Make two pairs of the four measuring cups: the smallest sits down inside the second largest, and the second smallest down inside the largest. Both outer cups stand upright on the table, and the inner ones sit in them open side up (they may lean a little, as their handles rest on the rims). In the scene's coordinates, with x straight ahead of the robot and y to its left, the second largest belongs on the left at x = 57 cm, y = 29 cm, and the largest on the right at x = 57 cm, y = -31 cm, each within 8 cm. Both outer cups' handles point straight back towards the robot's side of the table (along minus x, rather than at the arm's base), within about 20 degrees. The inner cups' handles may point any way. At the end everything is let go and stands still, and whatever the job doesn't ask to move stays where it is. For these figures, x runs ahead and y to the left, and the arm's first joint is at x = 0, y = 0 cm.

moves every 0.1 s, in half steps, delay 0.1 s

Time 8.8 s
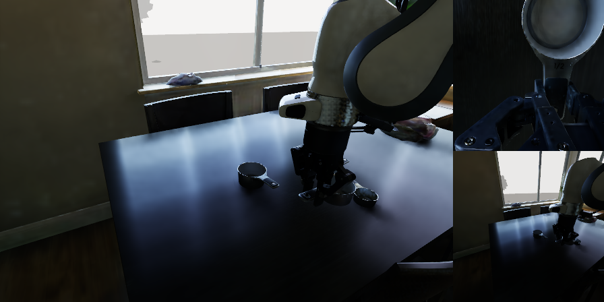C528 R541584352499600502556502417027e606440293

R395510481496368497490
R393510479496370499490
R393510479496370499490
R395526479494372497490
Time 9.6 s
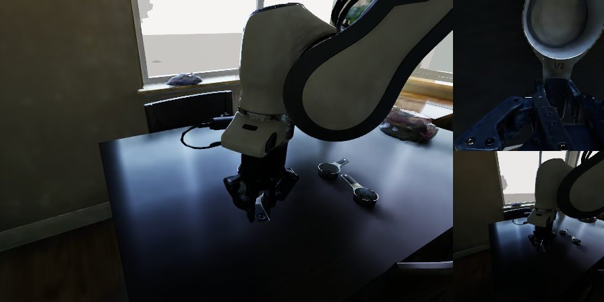C528 R513588342500600503596499528027e596449301

R462602503494464501490
R470586506494480503490
R475570507496488502490
R479550509498492502490
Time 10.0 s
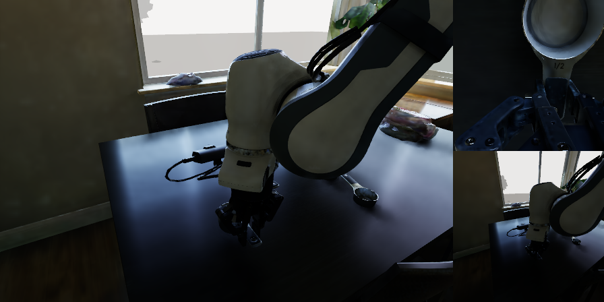C528 R510602341501600501589499545027e591458308

R481536508
R483522506
R485514506
R485510506498496502538
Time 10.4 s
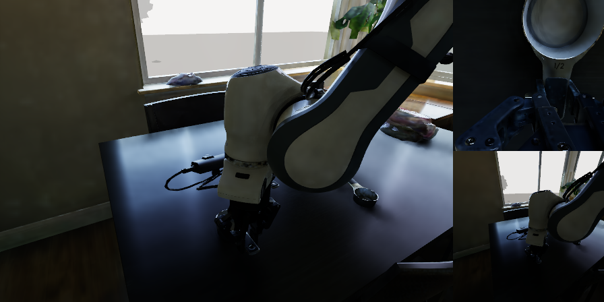C528 R509606342501600500589499546027e589461310

R487510506498498500538
R487510506498498500538
R490510503498498500529
R494510501498498500521
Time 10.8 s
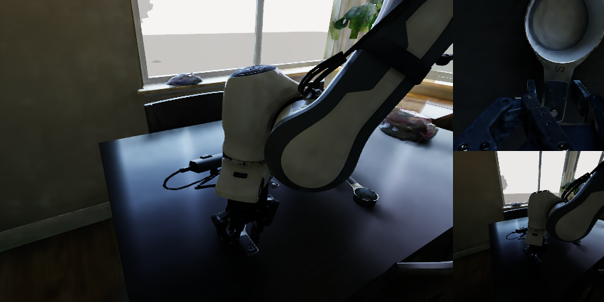C528 R508606343500600501588500547048e588462310

R498506498498498500512
hold
hold
R502496498
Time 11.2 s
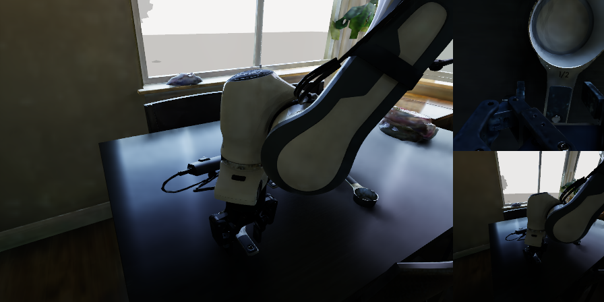C528 R507608343500600500588500548065e587463311

R502496498
R502498498
R502498498
R502498498
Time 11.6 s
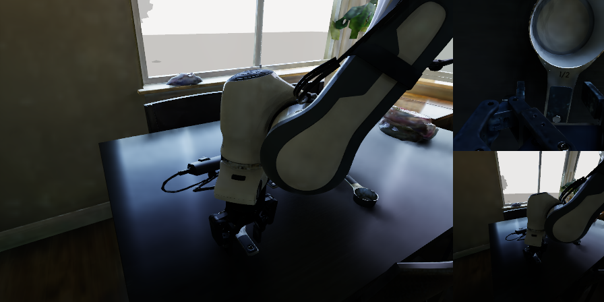C528 R507608343500600500588500548065e587463311

hold
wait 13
R502484500
R502472500
R506440503500506500500
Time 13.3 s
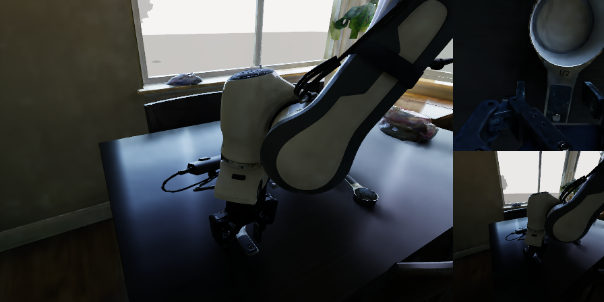C528 R507607343500600500588500548065e588462310

R513412504500512498500
R535404518498536498500
R556404529498558498500
R587430549498590498500
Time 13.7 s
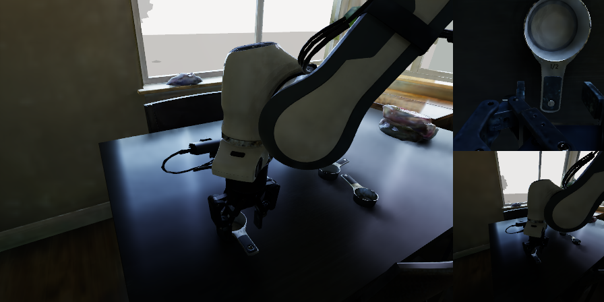C528 R507596345499600500592501539065e591457307

R609454561498610496500
R622478569498626496500
R622492571498632496500
R616498570500634498500
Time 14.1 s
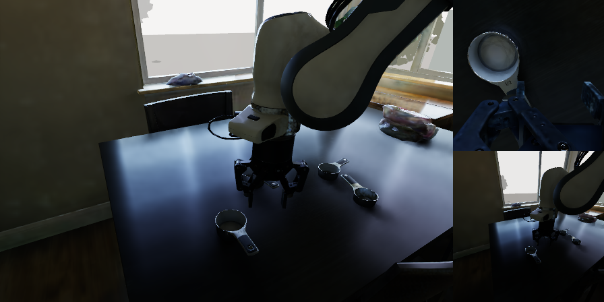C528 R522589354500600500599500487065e598450304

R610500571502636500500
R606500571502636500505
R606500571502636500505
R604500571502636500505
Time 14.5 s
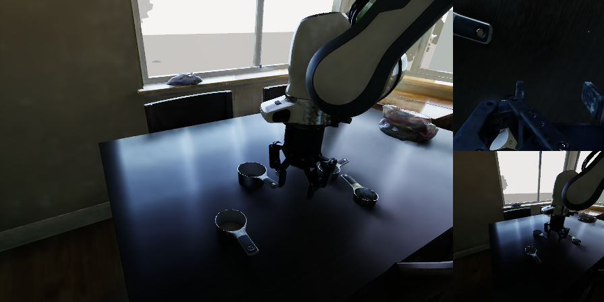C528 R540589366501600499569499428068e602447303

R602500574502636502500
R602500574502636502500
R600502574502636500500
R600502574500636500500
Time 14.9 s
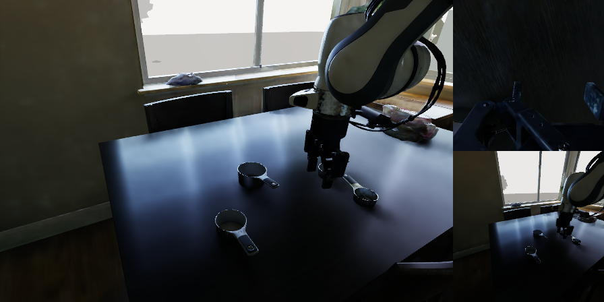C528 R556588378500600500507500400070e605446304

R600504574500636500500
R598510576500636498500
R597516580500636498500
R591540579500630498505
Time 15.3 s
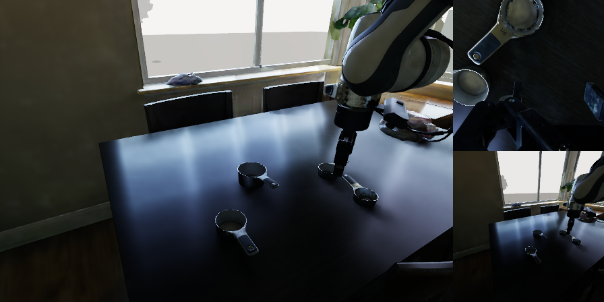C528 R574588388499600500442499418070e607446306

R585564580498624496505
R567580568498600496500
R550588560498580496500
R526576547499550496500
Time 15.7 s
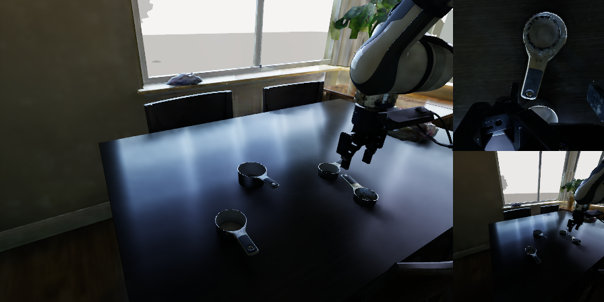C528 R588592397498600500407499464075e607449310

R511562535499530496500
R501542526499516496500
R497530523500510498500
R497522521500506498500
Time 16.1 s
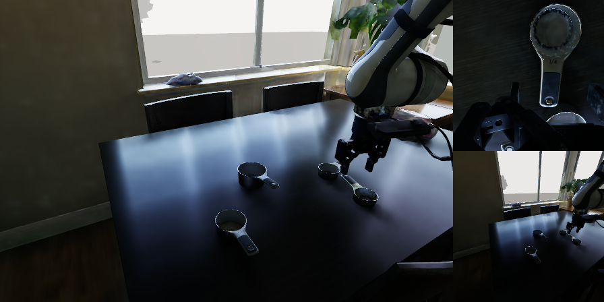C528 R590599399499600500402499479075e605454314

R498520518
R498520516
R500520514
R500520512
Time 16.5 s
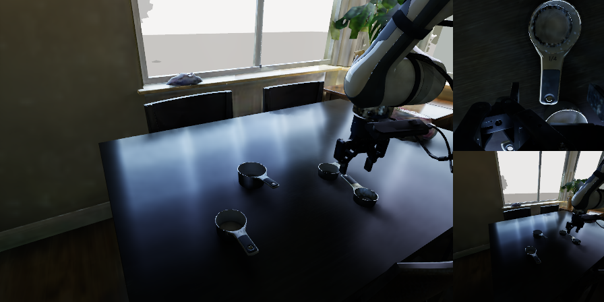C528 R590599400499600500402499480075e604455315

R499516508
R499510506
hold
hold
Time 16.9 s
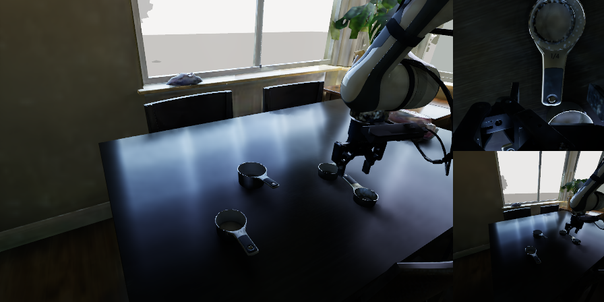C528 R590602402500600500402500482075e604457317

R502494498
R501494496
R501494494
R501494494
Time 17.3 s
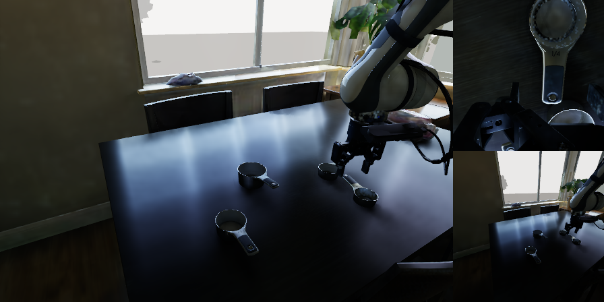C528 R590602402500600500402500481075e604457317

R501494494
R501494494
R501494494
R501494494
R501496494
R501498494
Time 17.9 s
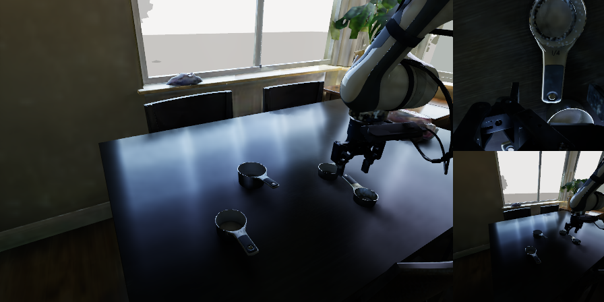C528 R590602403500600500402500481075e604457317

R501498494
R501510494
R499522496
R498536500
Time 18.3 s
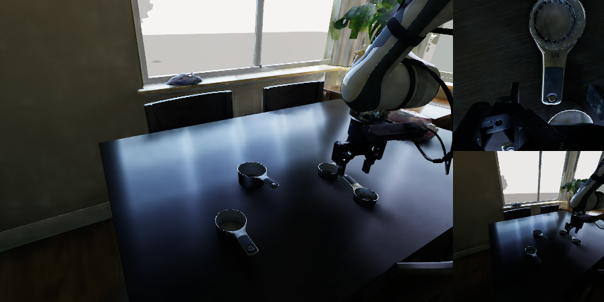C528 R590602402500600500402500481075e604457317

R499548504
R499548510
R498546514
R496536519
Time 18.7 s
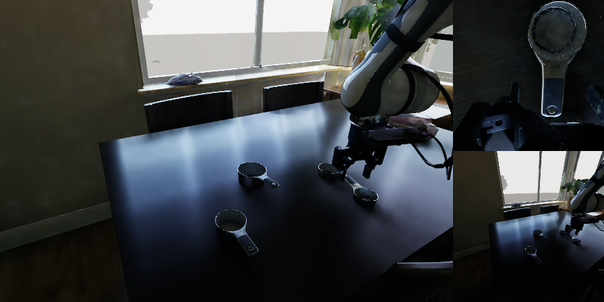C528 R590605399500600498402500481075e604458318

R495528521
R495522523
R495518523
R495518525504500501460
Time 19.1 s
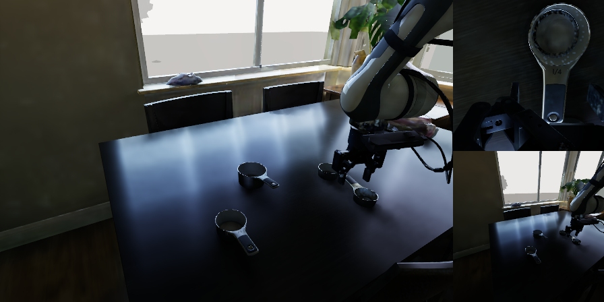C528 R590607399501600498402500481075e604459319

R495518523504500501460
R495516521504500501460
R496514515502500502460
R497508508502498502460
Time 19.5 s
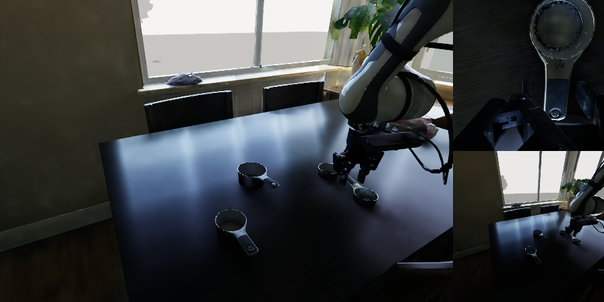C528 R590608401501600499402501481049e603460320

R499502504500498502460
R498496500500498502465
R500494498500498500473
R499486496500498500474
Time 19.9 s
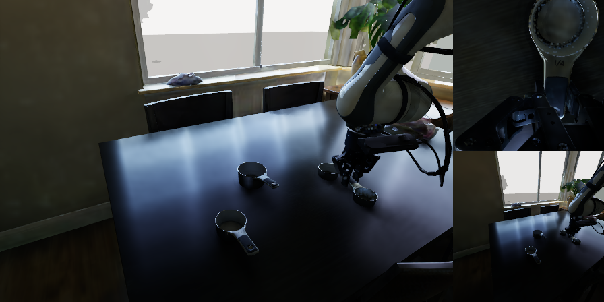C528 R589609402500600500402500481027e603462321

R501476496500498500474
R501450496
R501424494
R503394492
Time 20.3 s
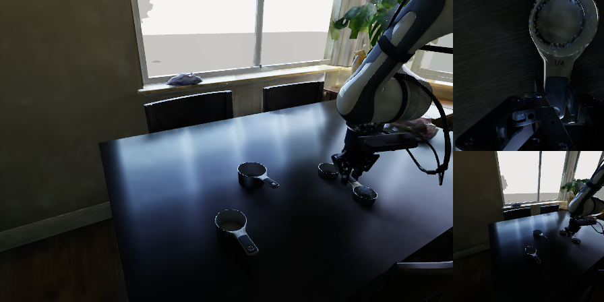C528 R589608403500600501402500481027e603461320

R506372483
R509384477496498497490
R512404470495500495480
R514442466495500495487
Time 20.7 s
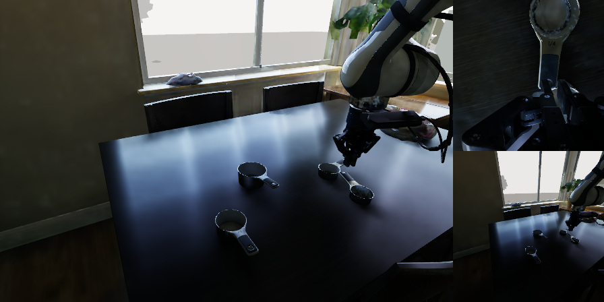C528 R588593406497600502402498480010e606454315

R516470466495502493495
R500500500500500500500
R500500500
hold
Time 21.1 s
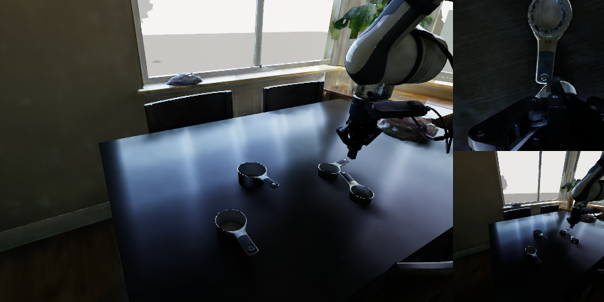C528 R588588406496600502402497480000e607451312

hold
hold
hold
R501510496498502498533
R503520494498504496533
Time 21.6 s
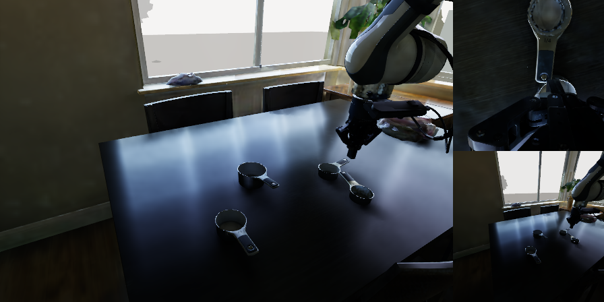C528 R588588406496600502402497480002e607452313

R505540489497506494540
R506560487495508493540
R503564492497508492540
R499564496499508494540
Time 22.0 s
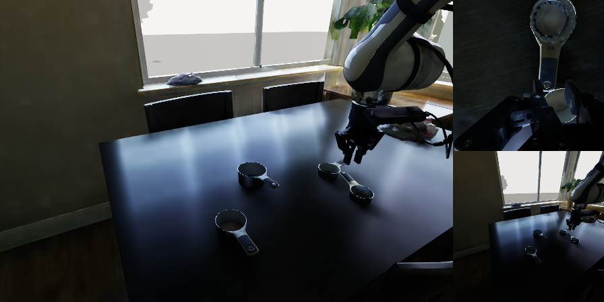C528 R589593404498600500402498480034e606453314

R496548502499508496537
R497534504500506498528
R497516504500506498520
R497506504502506500511
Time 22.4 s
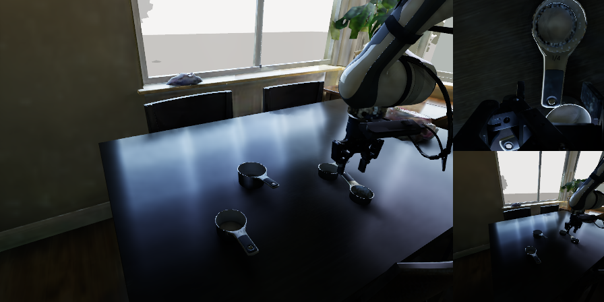C528 R589601403500600499402500481068e604457317

R497500504502506500500
R498498502500506500500
hold
hold
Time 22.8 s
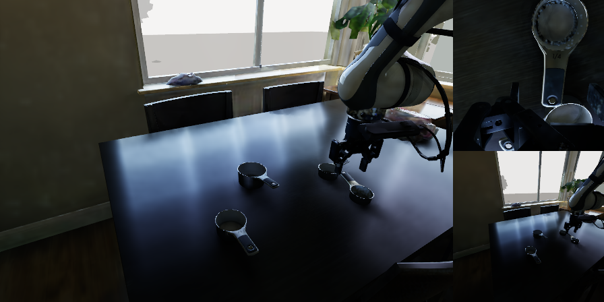C528 R589601404500600500402500481075e604458318

hold
hold
R498512498
R498522498
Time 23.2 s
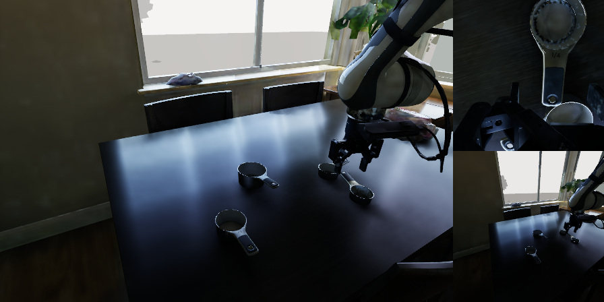C528 R589601404500600500401500483075e604458318

R500534498
R500544502
R501540504
R501532506
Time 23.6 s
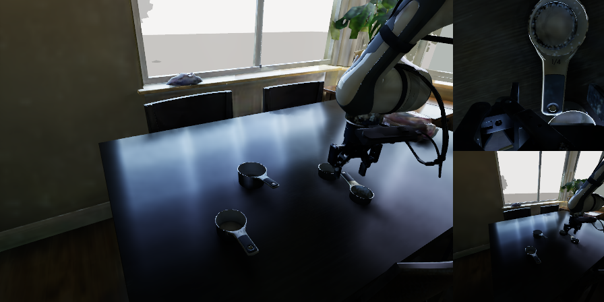C528 R588605403500600499401500484075e603460319

R501520508
R499508508
R499502506
R499500506
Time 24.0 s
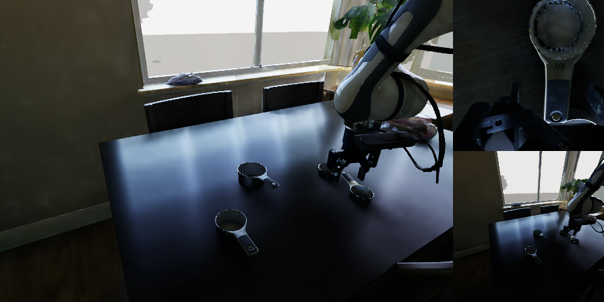C528 R588609403500600499401500484075e602462321

R501500504502498500460
R500500502502498500460
R500500502502498500460
R500500500502498500460
